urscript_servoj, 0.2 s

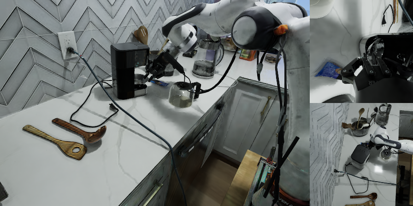R joints -15 30 -9 -89 52 118 -16, 719 -140 74, 35 53 -77, 42 64 64, 29. Camera 139 532 468, 52 -67 -53, -77 -64 6
servoj([-0.2607, 0.5194, -0.1539, -1.5597, 0.9057, 2.0527, -0.2755])
rq_move(170)

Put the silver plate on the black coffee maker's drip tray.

servoj([-0.2594, 0.5189, -0.1562, -1.5597, 0.8961, 2.0470, -0.2726])
rq_move(169)
